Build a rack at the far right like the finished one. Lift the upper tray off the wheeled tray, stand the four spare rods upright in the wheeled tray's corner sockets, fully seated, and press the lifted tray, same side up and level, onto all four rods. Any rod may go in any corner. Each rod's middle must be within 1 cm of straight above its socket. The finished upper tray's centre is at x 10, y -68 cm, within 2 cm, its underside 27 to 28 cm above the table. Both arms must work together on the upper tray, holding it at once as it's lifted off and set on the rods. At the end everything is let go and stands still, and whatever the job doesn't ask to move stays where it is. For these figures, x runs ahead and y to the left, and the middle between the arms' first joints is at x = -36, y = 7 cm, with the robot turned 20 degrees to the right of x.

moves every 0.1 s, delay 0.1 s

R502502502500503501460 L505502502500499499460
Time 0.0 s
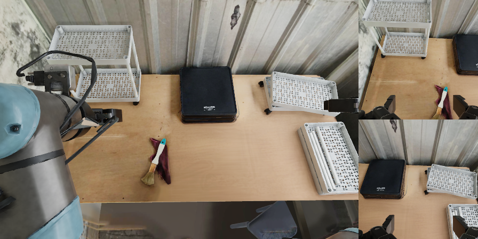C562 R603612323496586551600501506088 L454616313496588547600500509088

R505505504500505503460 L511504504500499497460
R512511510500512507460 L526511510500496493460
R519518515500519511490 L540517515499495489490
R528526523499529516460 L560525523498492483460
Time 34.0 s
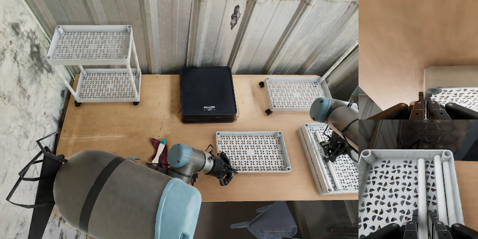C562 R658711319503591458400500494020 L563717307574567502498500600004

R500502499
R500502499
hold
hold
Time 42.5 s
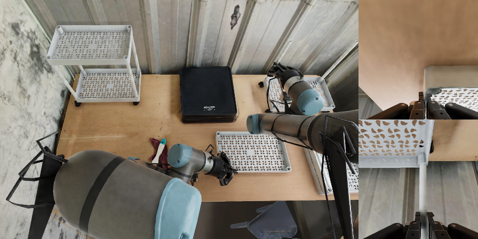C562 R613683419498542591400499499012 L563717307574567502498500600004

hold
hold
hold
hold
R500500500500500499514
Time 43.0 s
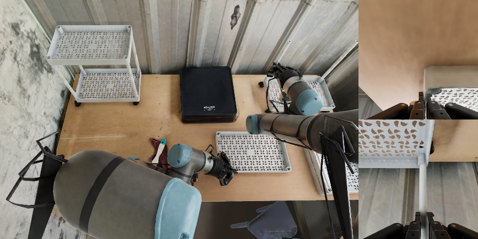C562 R613684420499542591400500499012 L563717307574567502498500600004

R500500500500500499508
R500500500500500500508
R500500500500500500508
R500500500500500500507
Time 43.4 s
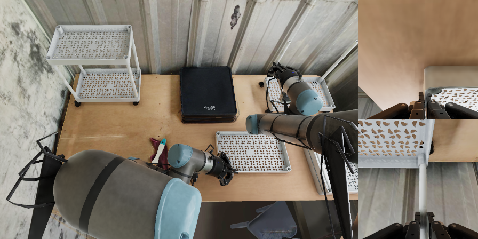C562 R613684420499542591400501499018 L563717307574567502498500600004

hold
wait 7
R500500497
R500500495
R500500485
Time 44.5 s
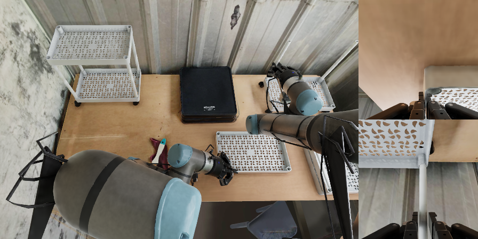C562 R613684419499542591400501499020 L563717307574567502498500600004

R500499475
R505499457495499501500
R509501441489498502500
R518505422478496503500
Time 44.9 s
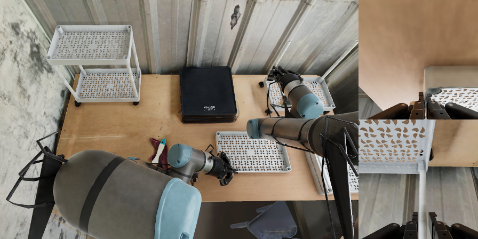C562 R613685414499543590400501498020 L563717307574567502498500600004

R527509408468495504500
R535513397458493505500
R540515389452492506500
R543516384447491507500
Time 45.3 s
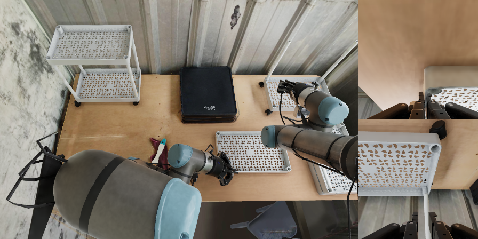C562 R619687394494563577400498494020 L563717307574567502498500600004

R545516380445491508500
R545515378444491509500
R546512377443491509500
R546512378443491509500
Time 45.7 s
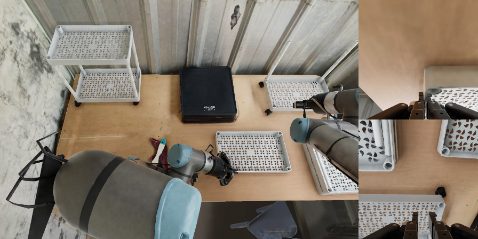C562 R629692368486589543401490490020 L563717307574567502498500600004

R546512378443491509500
R543512385446491508500
R540513393450492507500
R535514408456493506500
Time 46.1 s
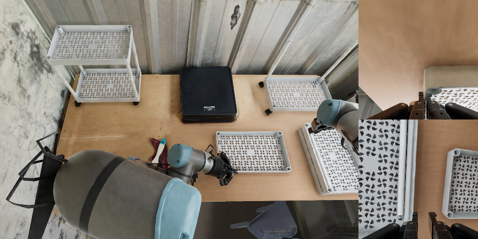C562 R641697341480598497403479490020 L563717307574567502498500600004

R530515422463494505500
R523512441471495504500
R518510456479496503500
R512506472487498502500
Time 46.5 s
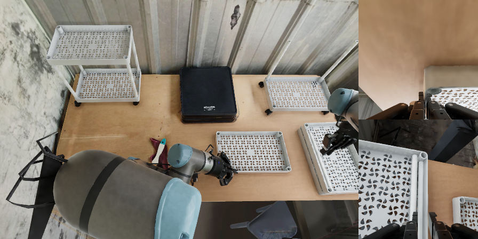C562 R648700321477591465404473493020 L563717307574567502498500600004

R507503484492499502500
R504501492496500501500
R503500497
R502499499
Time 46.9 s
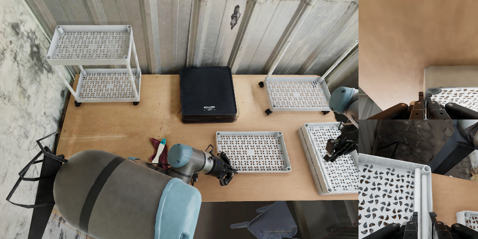C562 R650702316476587457405471494020 L563717307574567502498500600004

hold
hold
hold
hold
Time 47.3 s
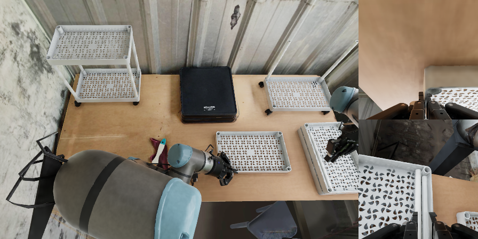C562 R651701316476587456405471494020 L563717307574567502498500600004

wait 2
R500509500
R500517500500499500500
R500523500
R499526499
R499524499
R499520499
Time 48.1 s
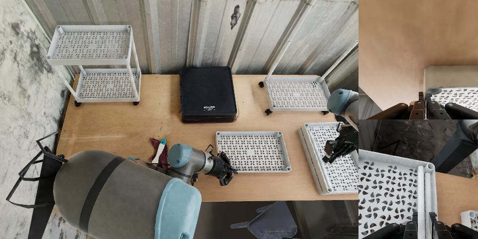C562 R651706316476587456405471494020 L563717307574567502498500600004

R499516499
R499512499
R500509500500500499500
R502506500500500498500
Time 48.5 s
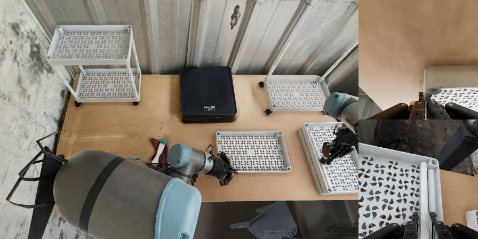C562 R651710316476587456405471494020 L563717307574567502498500600004

R504504500500500495500
R506502500500500492500
R508501500501500486500
R510499500501499480500
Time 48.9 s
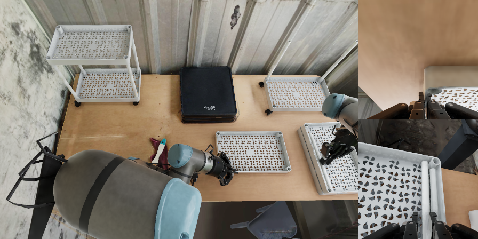C562 R652711316479587456404474494020 L563717307574567502498500600004

R508499500501499477500
R505499499501500475500
R502499500501500481500
R501498500501500487500
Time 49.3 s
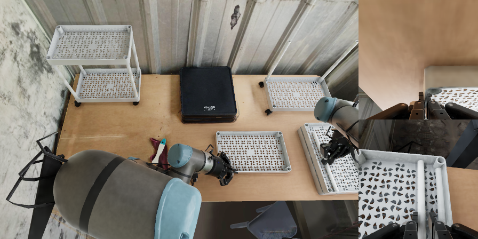C562 R654711316495590457401491493020 L563717307574567502498500600004

R500499500501500493500
R500499500501500496500
hold
hold
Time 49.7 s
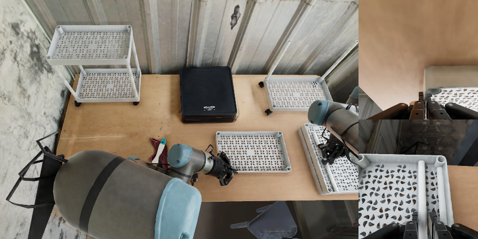C562 R654710316502591458400500493020 L563717307574567502498500600004

hold
hold
hold
hold
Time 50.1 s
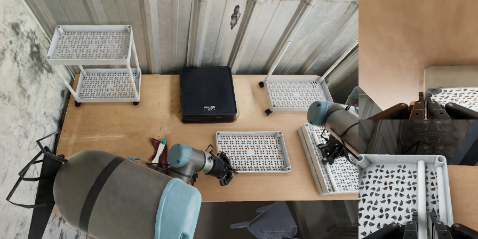C562 R654710316503591458400501493020 L563717307574567502498500600004

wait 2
R500502500
R500503500
R500505500
R500507500
R500506499
R500505499
R500504499
R500503499
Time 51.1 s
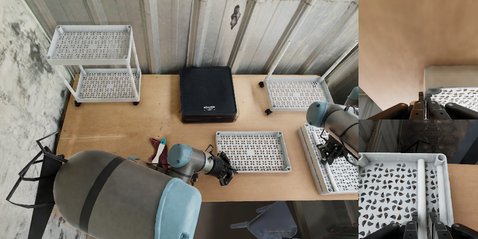C562 R654711316503591458400501493020 L563717307574567502498500600004

R500502499
hold
hold
hold
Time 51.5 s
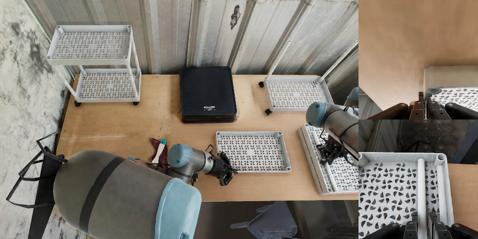C562 R654712316503591458400500493020 L563717307574567502498500600004

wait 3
R501500500500500500480
R500500500500500500480
R500500500500500500480
R500500501
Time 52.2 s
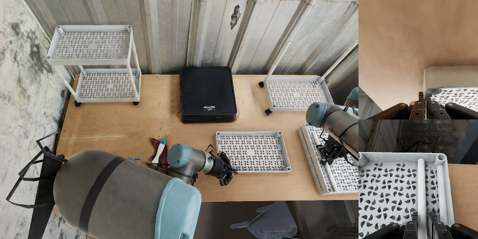C562 R654712316503591458400500493016 L563717307574567502498500600004

R500500501500500500488
R500500501500500500488
R500500501500500500488
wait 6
R500496500
R500493500
R500480501
R501468502501499500490
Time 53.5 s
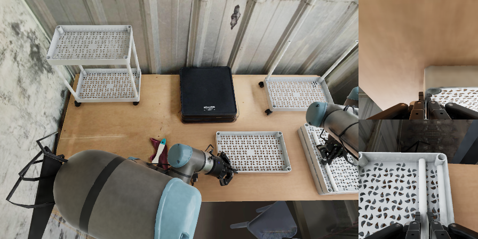C562 R654712316503591458400500493013 L563717307574567502498500600004

R502454512507498498490
R503444522512496496490
R505442538522492493490
R506443552530490490490
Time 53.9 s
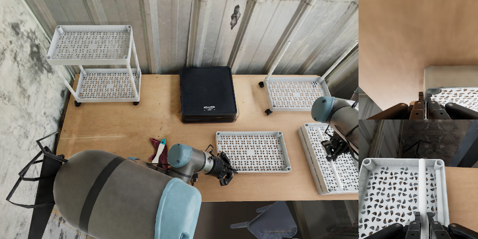C562 R655702319505592462400502492013 L563717307574567502498500600004

R507447562538487488490
R507452566542486486490
R506456567545485485490
R506459566546484485490
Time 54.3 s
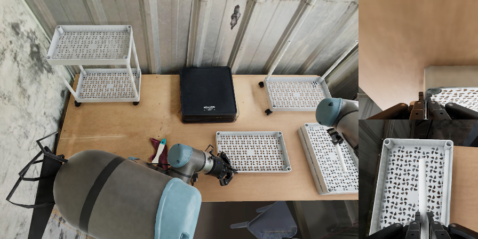C562 R656690333516598490402514485013 L563717307574567502498500600004

R506463562547484485490
R506466559547484485490
R506470555548484484490
R507473552548484484490
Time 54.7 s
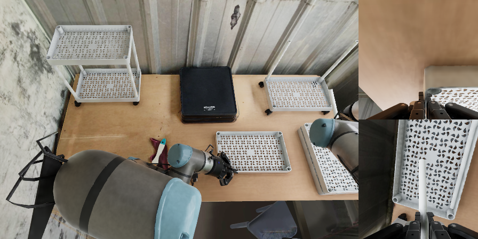C562 R657682349525592531407532481013 L563717307574567502498500600004

R507479548548484484490
R508484545548484484490
R510491544546485484490
R512496544545485485490
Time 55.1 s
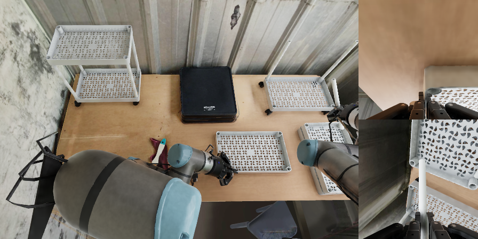C562 R659677362529569566414549485013 L563717307574567502498500600004

R514506546539487486490
R515515547533489488490
R514521543524492491490
R513525537515495494490
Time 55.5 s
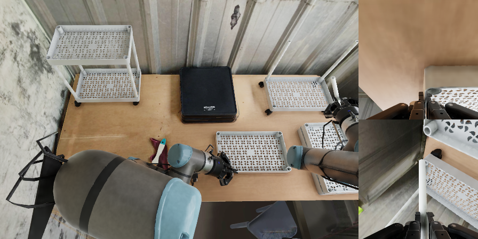C562 R662677373526542587421561494013 L563717307574567502498500600004

R509523526508497497490
R506519517504499499490
R504513509
R502507505
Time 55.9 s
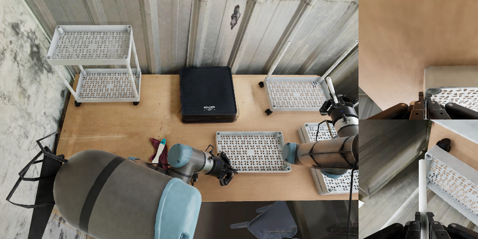C562 R664683381524532591423564498013 L563717307574567502498500600004

R501504502
hold
hold
hold
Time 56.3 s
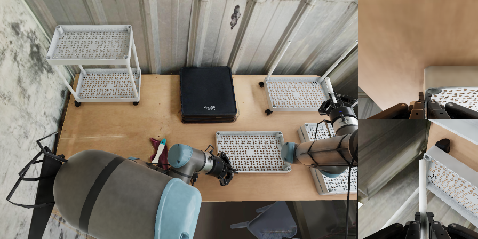C562 R664684381524532592423564498013 L563717307574567502498500600004

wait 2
R501501500
R500503500
R500506500
R500508500
R499508500
R498507500
R497505500
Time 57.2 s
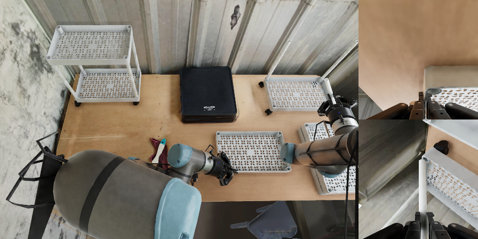C562 R664686381524532592423564498013 L563717307574567502498500600004

R495505500
R499501500500500505490
R503498500500500510490
R511493500500500518490
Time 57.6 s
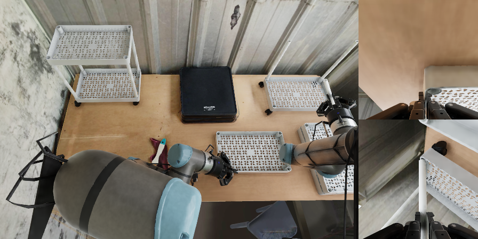C562 R664687381524532592422563498013 L563717307574567502498500600004

R518488500500500524490
R523486500500500529490
R527486500500500532490
R528488500500500531490
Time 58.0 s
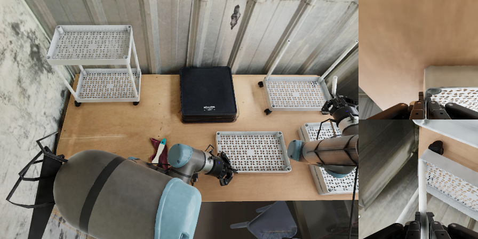C562 R667685382518536592413548498013 L563717307574567502498500600004

R528490499500500530490
R527493499500500528490
R526495499500500527490
R525497499500500526490
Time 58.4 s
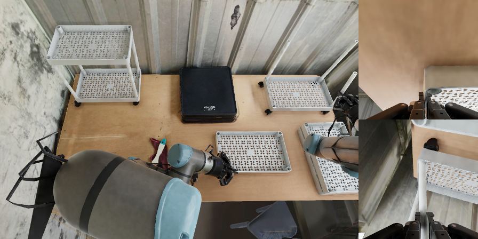C562 R674683382509540591403525498013 L563717307574567502498500600004

R524498499500500524490
R519502499499499519490
R514505499499499514490
R509506499499500509490
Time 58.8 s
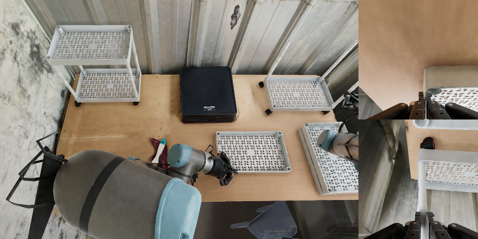C562 R679682382501541591400506498013 L563717307574567502498500600004

R505506499500500505490
R503505499
R501503499
hold
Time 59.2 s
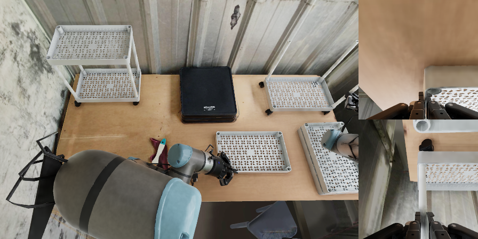C562 R681684382498541591400500498013 L563717307574567502498500600004

hold
hold
hold
R500500500500500500514
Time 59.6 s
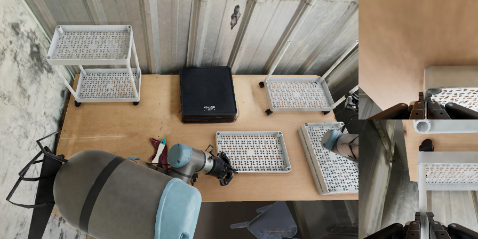C562 R681684381498541591400500498013 L563717307574567502498500600004

R500500500500500500508
R500500500500500500508
R500500500500500500508
R500500500500500500507
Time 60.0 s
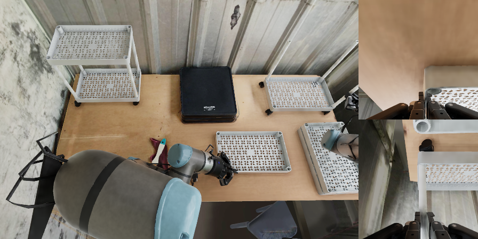C562 R681684381498541591400500498018 L563717307574567502498500600004

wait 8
R500500498
R500500496
R500500486
R500500477
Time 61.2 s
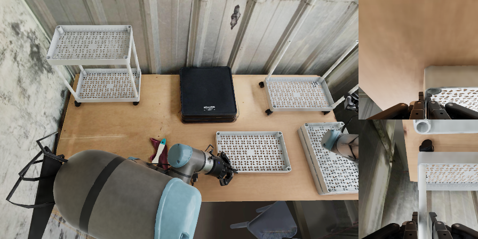C562 R681684381498541591400500498020 L563717307574567502498500600004

R496501463494499501500
R492502451489498502500
R483507442477495503500
R475510437466493505500
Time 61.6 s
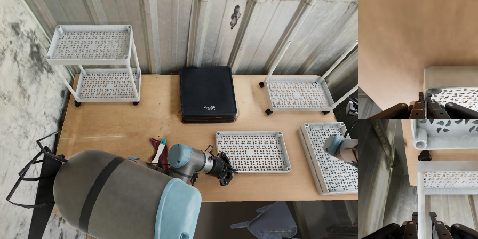C562 R681685374497545589400499497020 L563717307574567502498500600004

R467514434456491506500
R461517432448489508500
R456518430444488508500
R452518428440487509500
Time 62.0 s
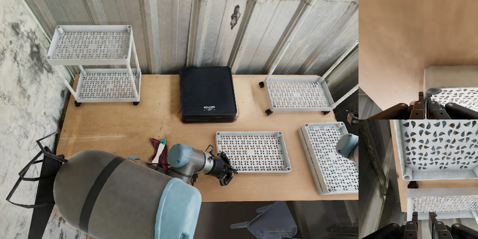C562 R675688359490571570401493493020 L563717307574567502498500600004

R451516427438487509500
R449516424435486509500
R448517422434486510500
R449517422433486510500
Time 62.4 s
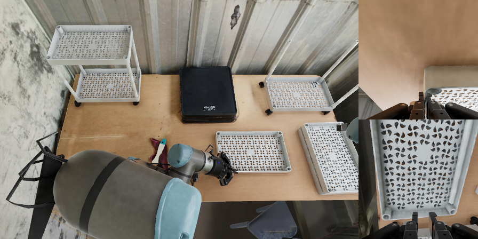C562 R665694345480593531402482490020 L563717307574567502498500600004

R453518427438487509500
R457519434443488508500
R467515449456490506500
R476512462467493504500
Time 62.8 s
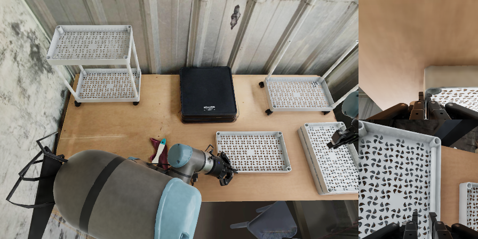C562 R654699327472594479405470492020 L563717307574567502498500600004

R485508476479495503500
R491505487488497502500
R495502493493498501500
R497501497497499500500
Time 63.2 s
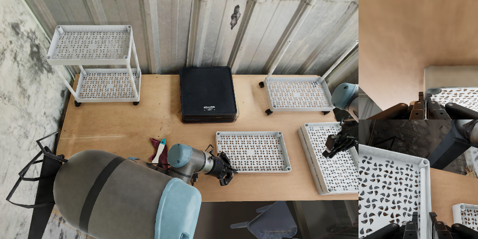C562 R650701320471586458406466495020 L563717307574567502498500600004

hold
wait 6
R501508500
R501517500
R500522500
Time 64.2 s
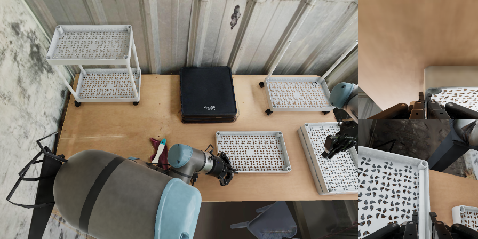C562 R649702319472585456406466494020 L563717307574567502498500600004

R498525499
R498522499
R497518499
R498514500
